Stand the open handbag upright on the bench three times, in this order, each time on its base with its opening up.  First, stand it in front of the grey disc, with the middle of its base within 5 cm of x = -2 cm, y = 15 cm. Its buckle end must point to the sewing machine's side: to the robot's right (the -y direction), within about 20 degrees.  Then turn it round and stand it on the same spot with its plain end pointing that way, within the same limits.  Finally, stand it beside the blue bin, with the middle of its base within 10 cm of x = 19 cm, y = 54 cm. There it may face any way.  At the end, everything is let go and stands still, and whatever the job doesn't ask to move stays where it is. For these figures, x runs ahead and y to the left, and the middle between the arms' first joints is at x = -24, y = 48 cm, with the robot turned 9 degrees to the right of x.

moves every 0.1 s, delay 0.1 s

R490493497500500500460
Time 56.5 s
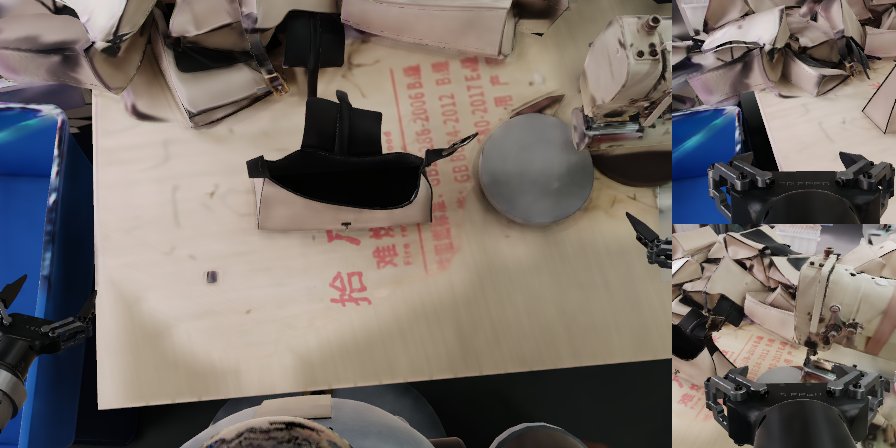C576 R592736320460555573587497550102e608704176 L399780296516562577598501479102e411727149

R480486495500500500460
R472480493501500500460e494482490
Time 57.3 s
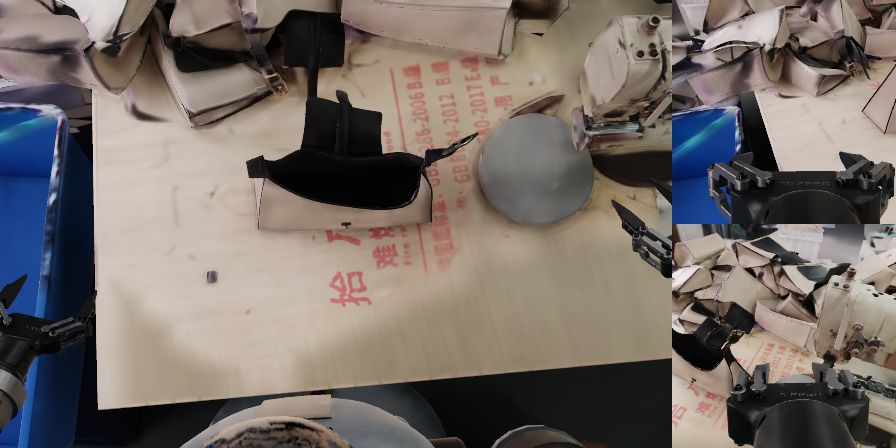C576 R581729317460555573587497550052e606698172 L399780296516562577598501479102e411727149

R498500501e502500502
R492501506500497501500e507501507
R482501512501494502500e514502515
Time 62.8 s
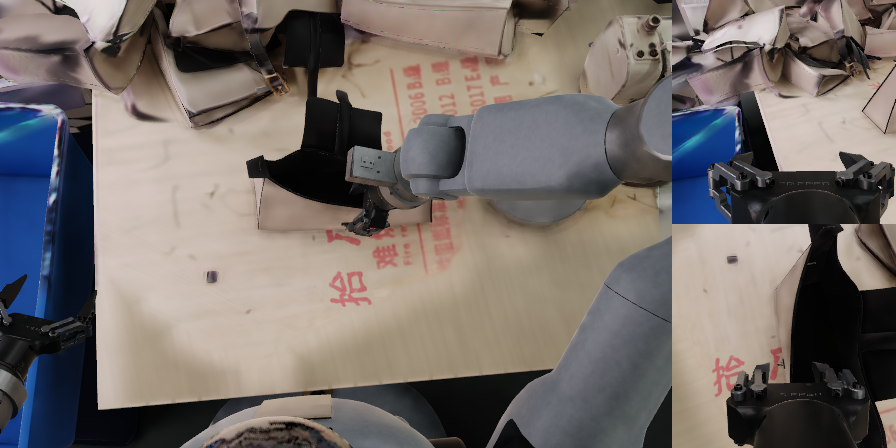C576 R499797322464593501505501600042e581653306 L399780296516562577598501479102e411727149

R501491500500500500460
R502480499500500500477
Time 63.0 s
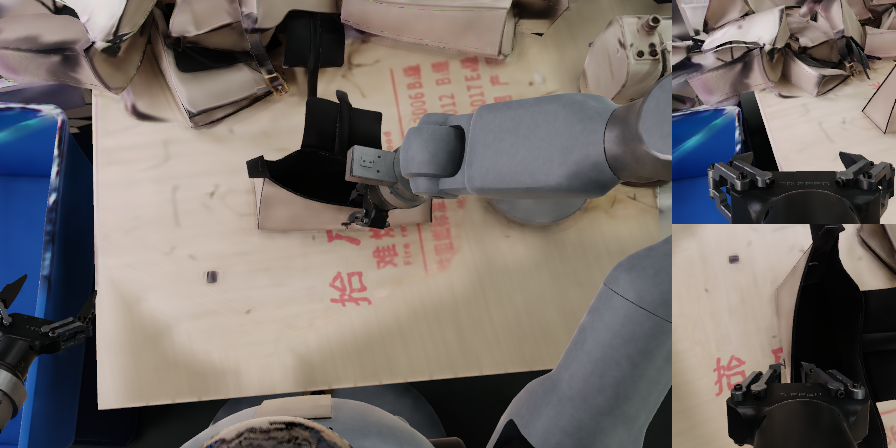C576 R499796322464593501505501600010e581652305 L399780296516562577598501479102e411727149

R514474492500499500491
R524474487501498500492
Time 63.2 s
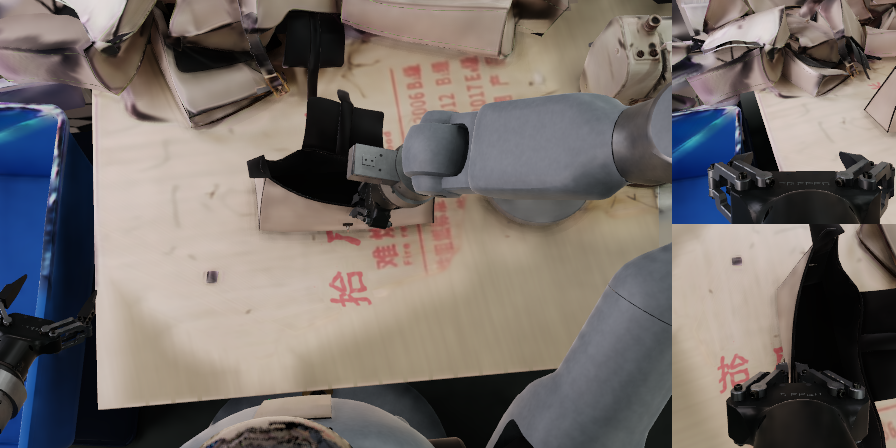C576 R501791320464593500504501600008e584649302 L399780296516562577598501479102e411727149

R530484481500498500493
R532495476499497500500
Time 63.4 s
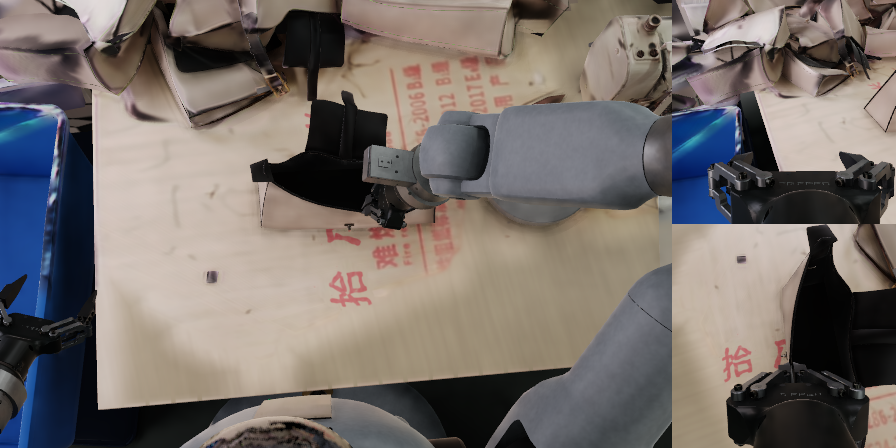C576 R507787317464593501503500600000e589645297 L399780296516562577598501479102e411727149

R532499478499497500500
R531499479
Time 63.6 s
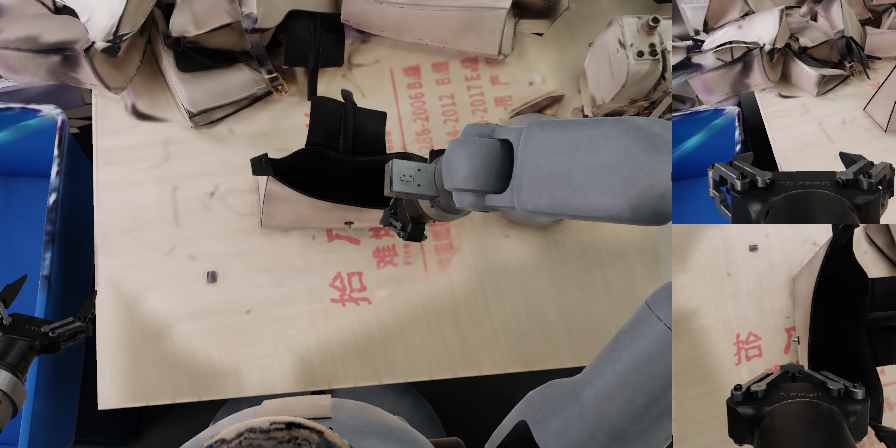C576 R514787313465594499500501600000e594644292 L399780296516562577598501479102e411727149

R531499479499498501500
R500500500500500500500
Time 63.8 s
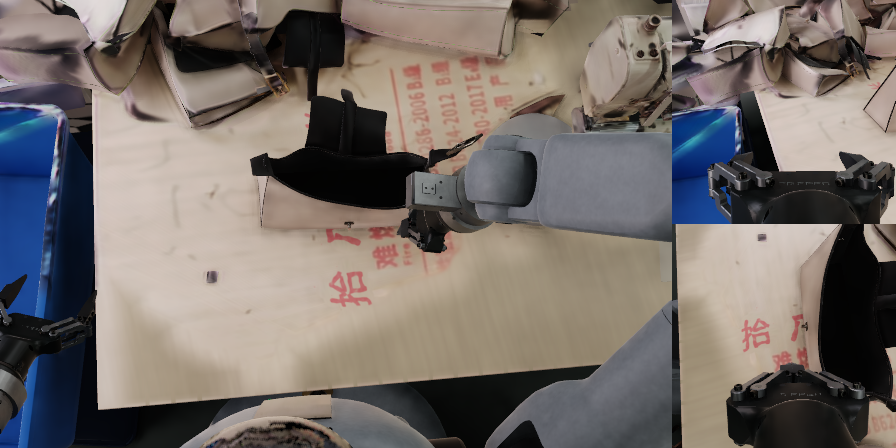C576 R520787309464593499498501600000e597643289 L399780296516562577598501479102e411727149

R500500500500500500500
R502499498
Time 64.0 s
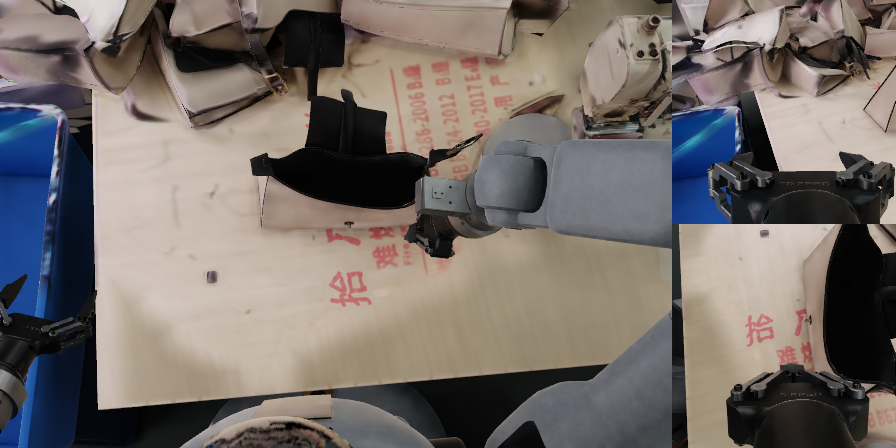C576 R519787310464593499498500600000e598643288 L399780296516562577598501479102e411727149

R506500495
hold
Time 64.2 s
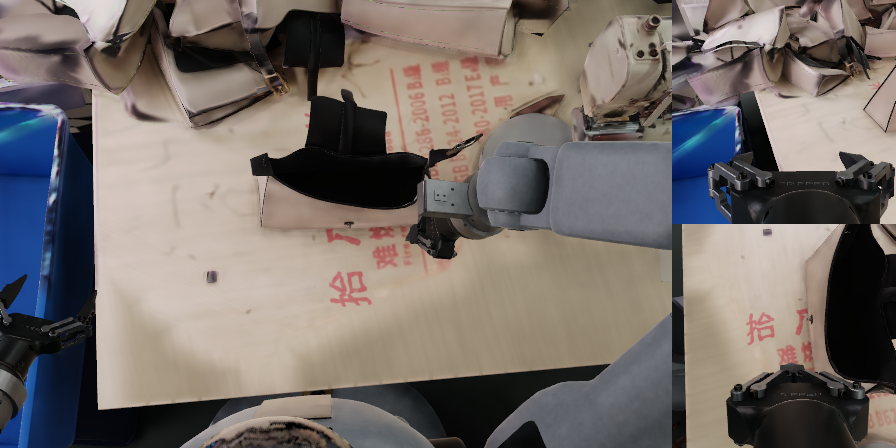C576 R520788309464593499498501600000e598643288 L399780296516562577598501479102e411727149

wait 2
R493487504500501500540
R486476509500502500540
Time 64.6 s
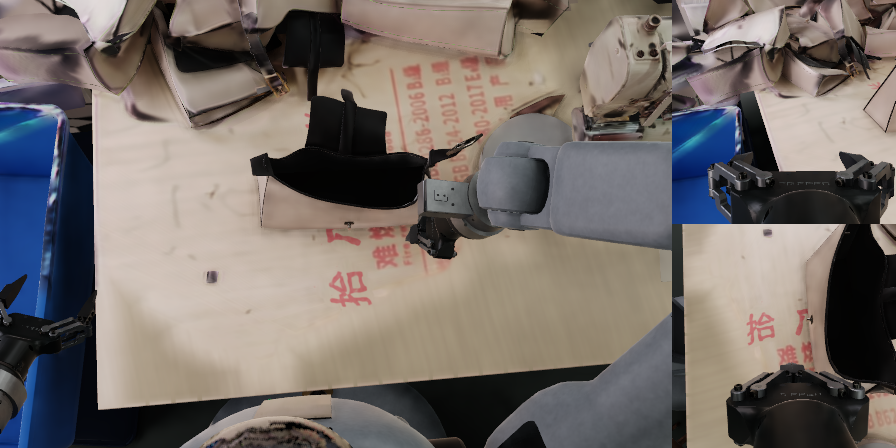C576 R520786309464593498500501600007e598642287 L399780296516562577598501479102e411727149

R476479516500503500540
R471488520500504500525
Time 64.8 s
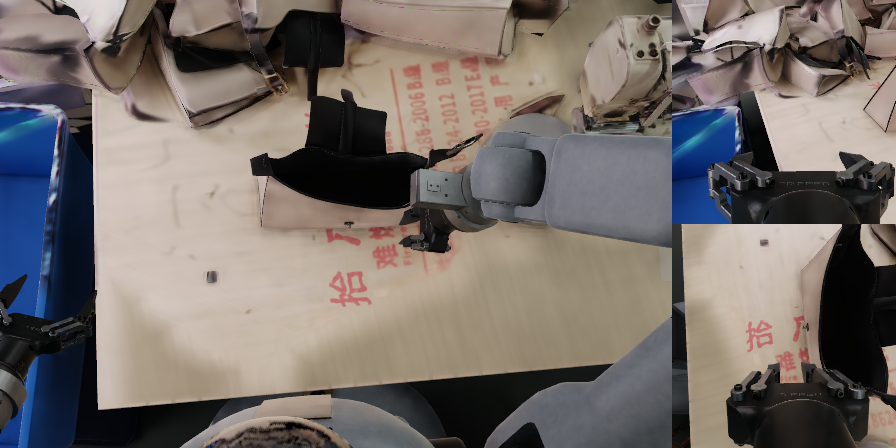C576 R515781312464593499502502600039e596641288 L399780296516562577598501479102e411727149

R474494518500504500512
R474501518500503500505
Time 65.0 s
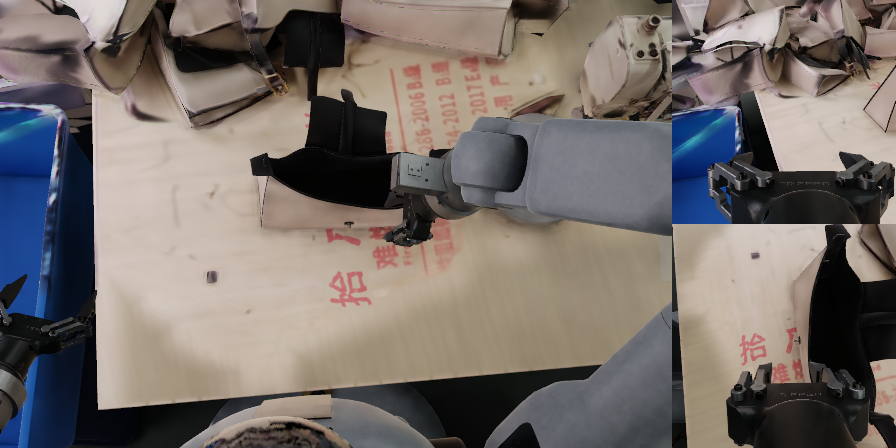C576 R510780315464593500504502600048e593640290 L399780296516562577598501479102e411727149

R472508519
R476509516500501500500
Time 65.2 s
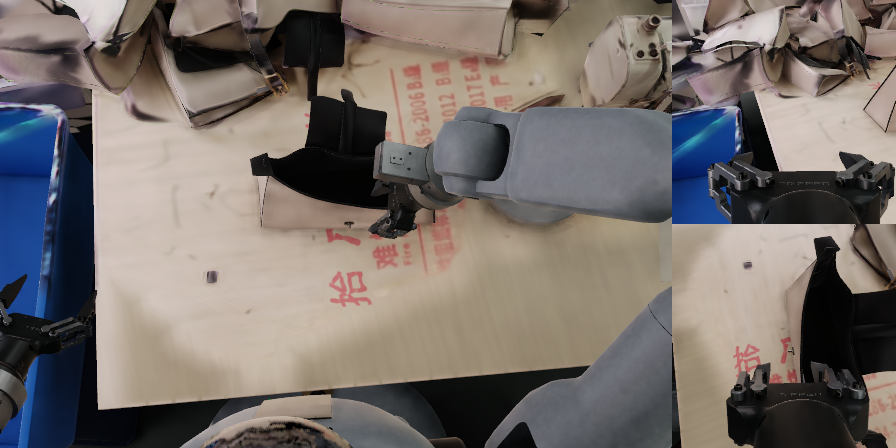C576 R504781319464593501506502600050e589642295 L399780296516562577598501479102e411727149

R487516509
R496522504e487511515
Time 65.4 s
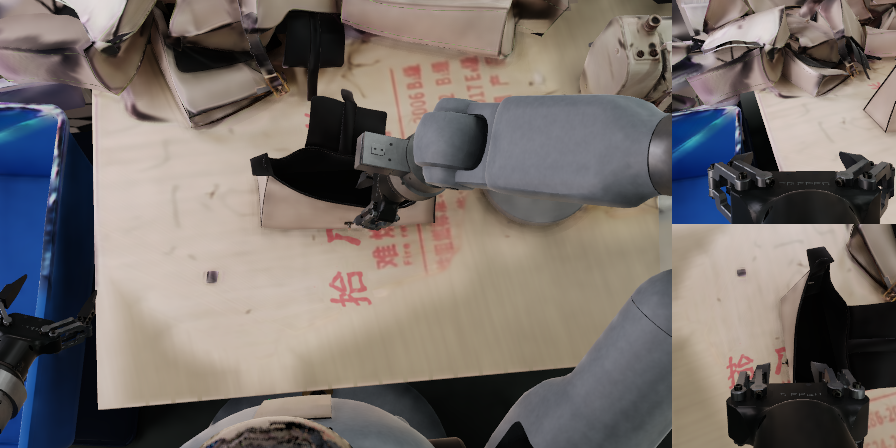C576 R500783322464593501507501600050e585644298 L399780296516562577598501479102e411727149

R499523500e488511514
R500520500
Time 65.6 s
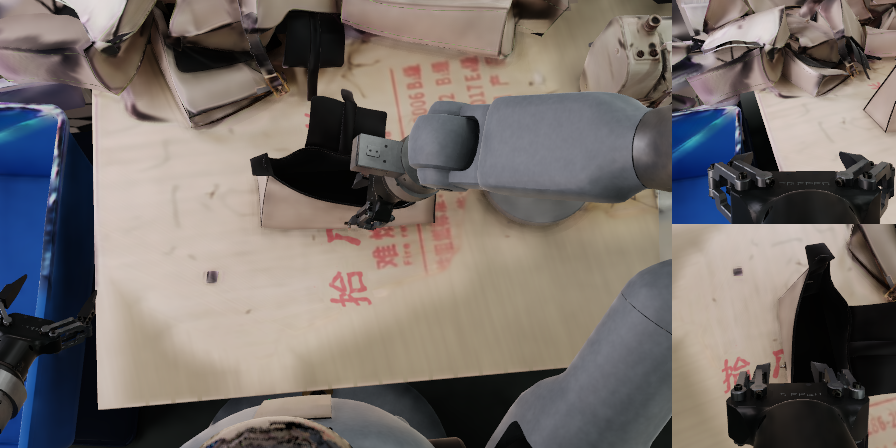C576 R500787322463593501507501600050e584645300 L399780296516562577598501479102e411727149

R500514500
R501511500
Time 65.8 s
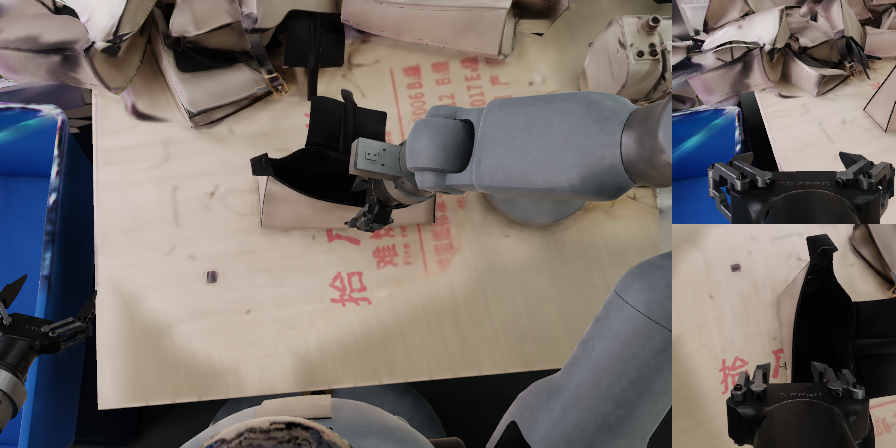C576 R500791322464593501507502600050e582648303 L399780296516562577598501479102e411727149

R501510500
R501510500
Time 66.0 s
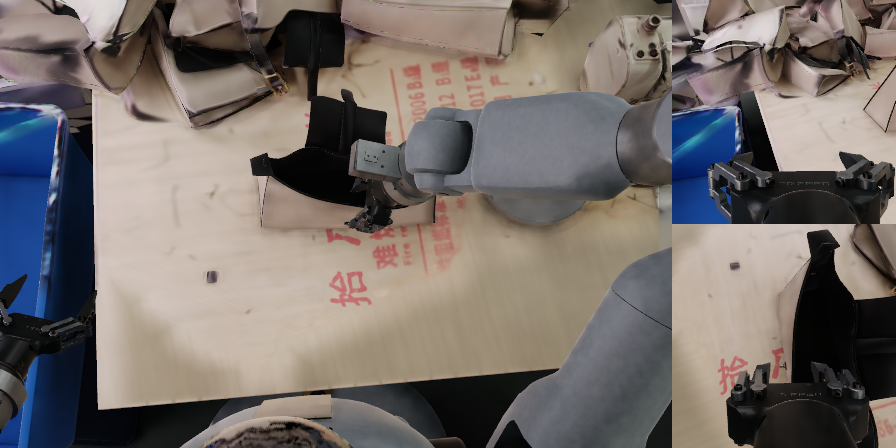C576 R500792322464593501507502600050e582649304 L399780296516562577598501479102e411727149

R501508500
R501507500
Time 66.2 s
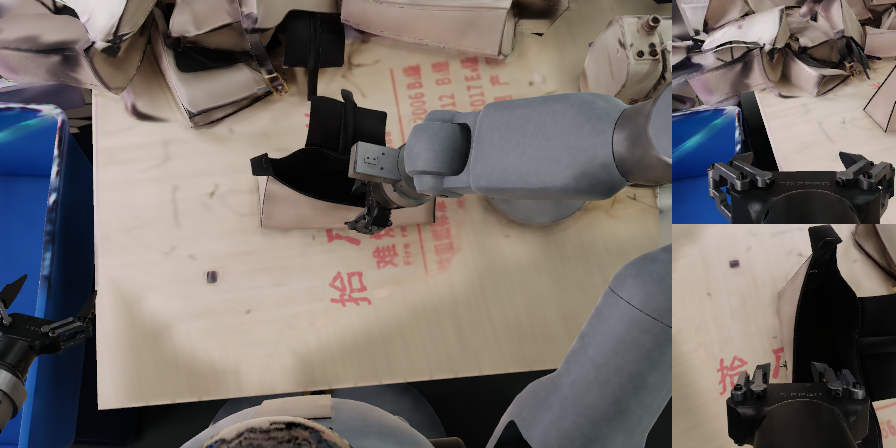C576 R500794322464593501507502600050e581650304 L399780296516562577598501479102e411727149

R501506500
R501506500
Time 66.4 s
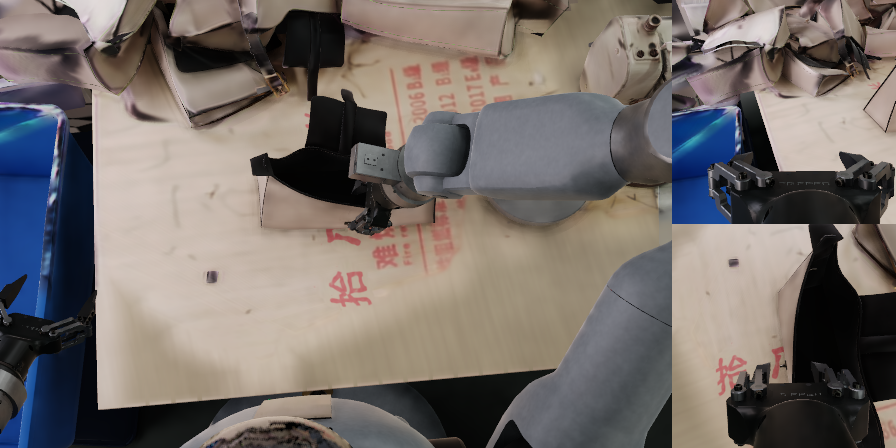C576 R500795322464593501507502600050e581650305 L399780296516562577598501479102e411727149

R501507500
R501506500
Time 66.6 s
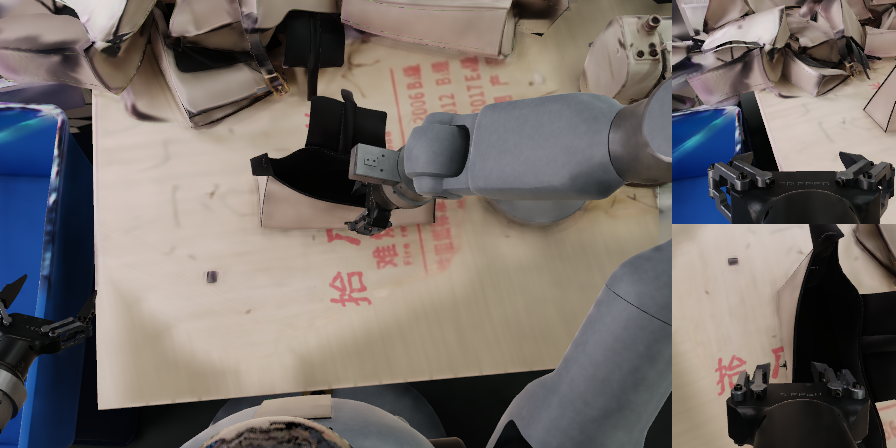C576 R500795322464593501507502600050e581651305 L399780296516562577598501479102e411727149

R501503500
hold
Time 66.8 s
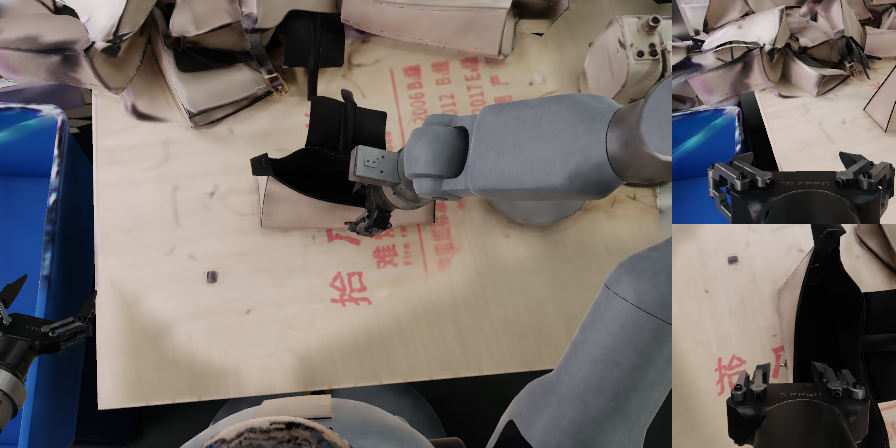C576 R500796322464593501507502600050e581652305 L399780296516562577598501479102e411727149

hold
hold
R500501500500500500460
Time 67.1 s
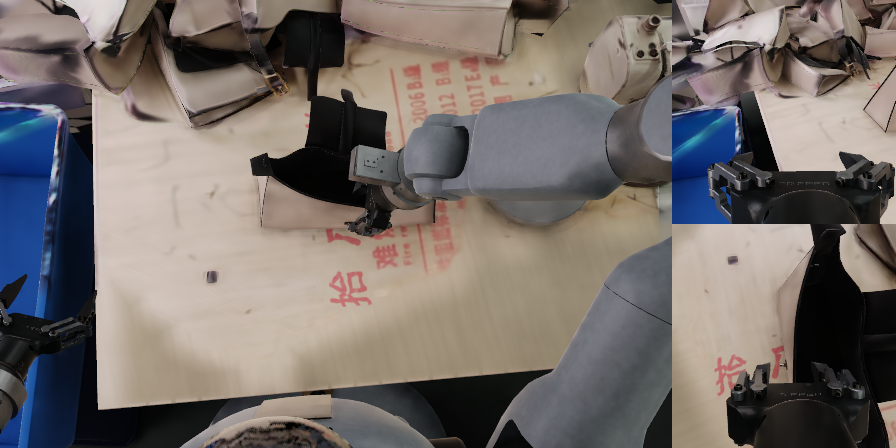C576 R500796322464593501507502600050e581652305 L399780296516562577598501479102e411727149

R500501500500500500460
R500501500500500500460
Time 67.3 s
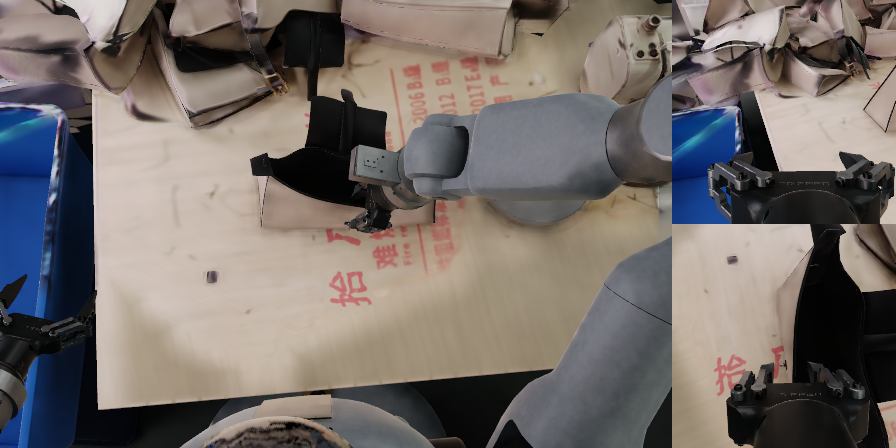C576 R500796322464593501507502600032e581652305 L399780296516562577598501479102e411727149

R500500500500500500478
R500500499500500500493
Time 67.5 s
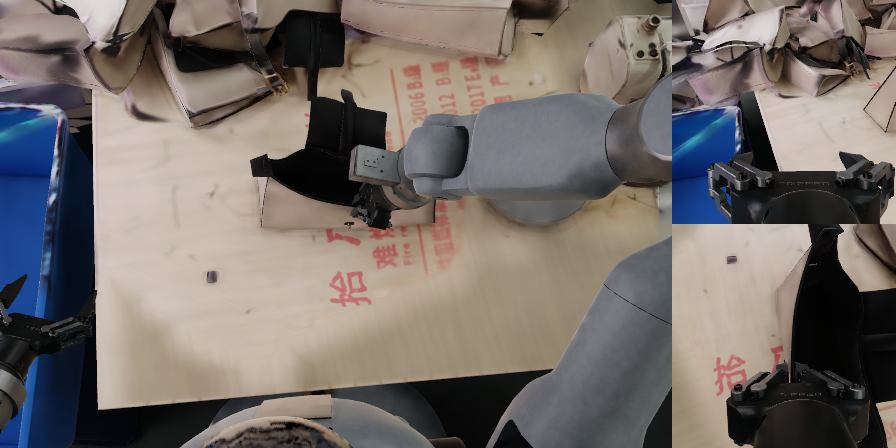C576 R500797322464593501507502600009e581652306 L399780296516562577598501479102e411727149

R500500499500500500492
R500500500500500500492
R500493500
R500486500
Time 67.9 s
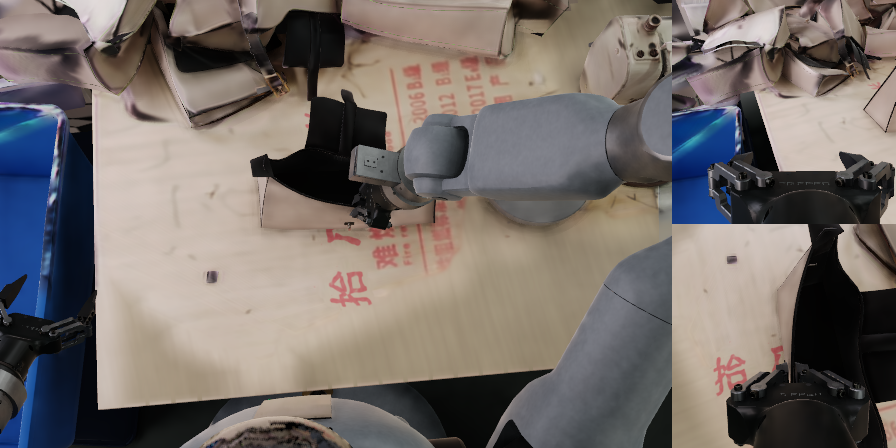C576 R500796321464593501507502600009e581651305 L399780296516562577598501479102e411727149

R499488501
R499494503
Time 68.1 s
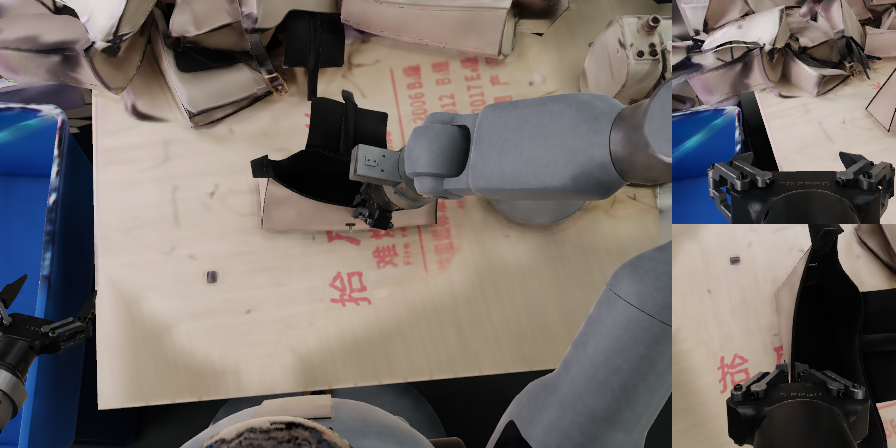C576 R500794321464593501507502600009e581650304 L399780296516562577598501479102e411727149

R499497502
R499497502
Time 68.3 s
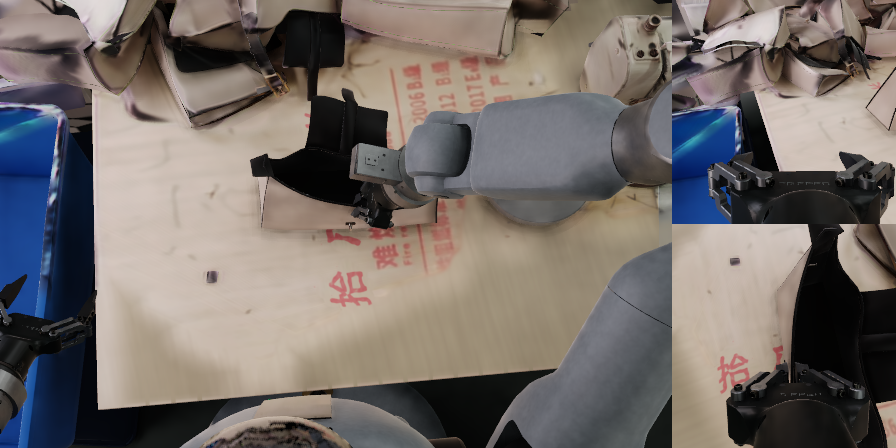C576 R500793321464593501507502600009e581649304 L399780296516562577598501479102e411727149

R499498502
R499498502
R499498502
R499498501
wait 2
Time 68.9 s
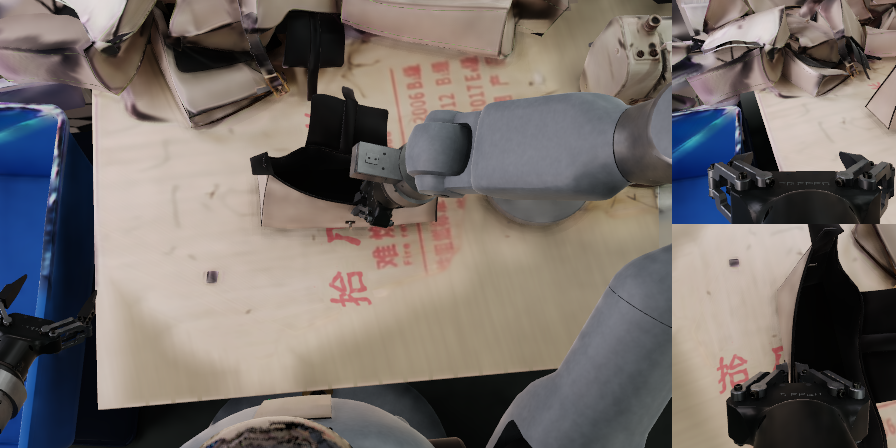C576 R500793322464593501507502600009e582649304 L399780296516562577598501479102e411727149

hold
R503490498
R507481495
R519483489500498500492
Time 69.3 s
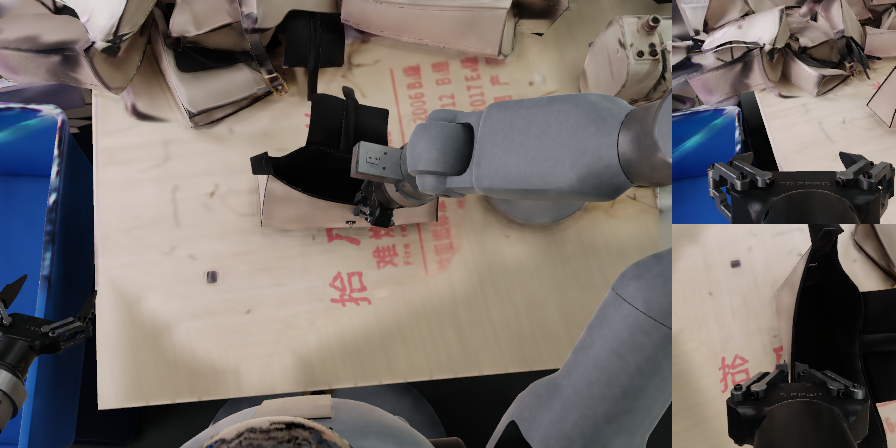C576 R501789321464593501507501600009e584647301 L399780296516562577598501479102e411727149

R529491482500497499492
R529496481500498500492
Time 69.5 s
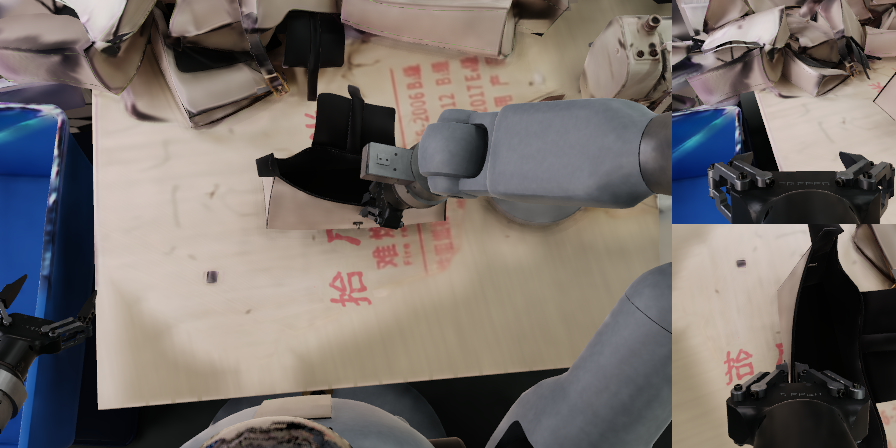C576 R507787318464593501505501600009e588644297 L399780296516562577598501479102e411727149

R527498480500497500492
R530500480
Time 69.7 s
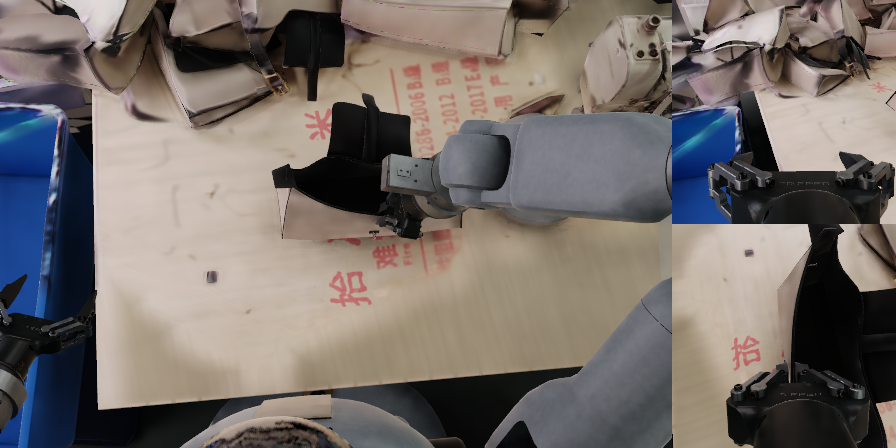C576 R511787315464593501503501600009e591643294 L399780296516562577598501479102e411727149

R532501478499498500492
R522500484
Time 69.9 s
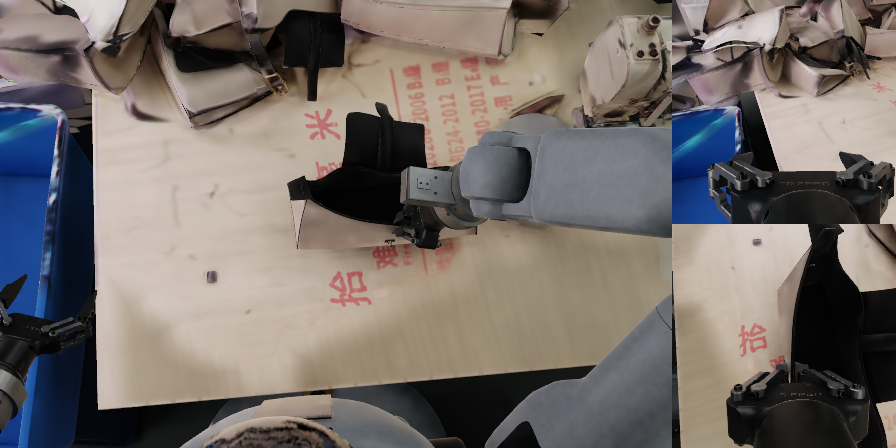C576 R518787310464593500501501600009e596642289 L399780296516562577598501479102e411727149

R522500484499498500492
R527500482500497500492
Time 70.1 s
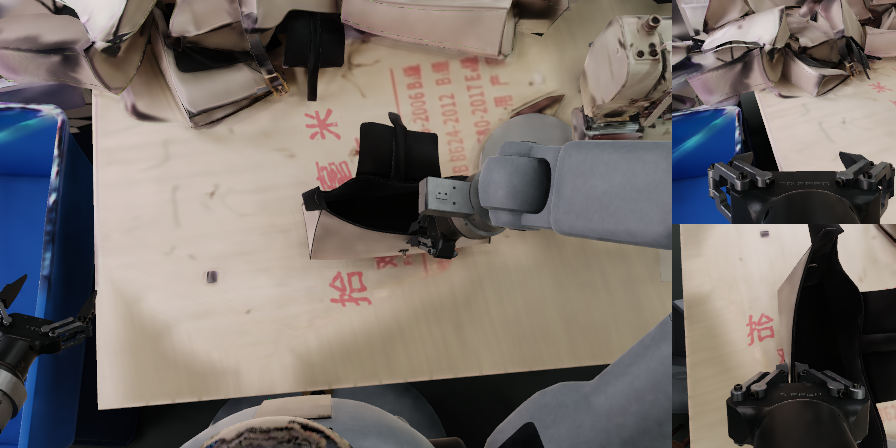C576 R522786308464593499499501600009e599641285 L399780296516562577598501479102e411727149

R533501478499498500492
R522500484
